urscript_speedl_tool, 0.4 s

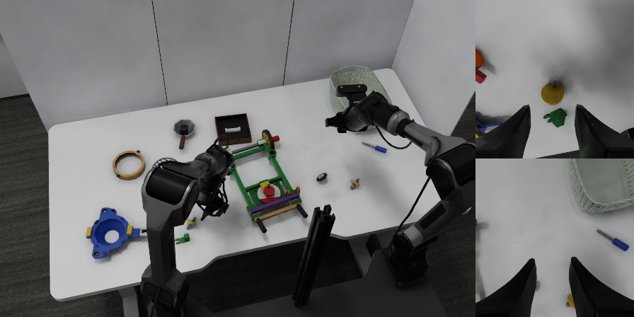R 299 1047 865, -5 87 48, 100 1 10, 30. L -111 1164 661, -31 94 -11, 88 24 -41, 40. Camera 1231, 0 81 58, 100 0 0

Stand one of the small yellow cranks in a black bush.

speedl(in_tool([0.000, 0.000, 0.000, 0.00, 0.00, 0.00]), a=5) # right
rq_move(176) # right
speedl(in_tool([-0.004, -0.002, 0.092, -0.02, 0.00, 0.03]), a=5) # left
rq_move(150) # left
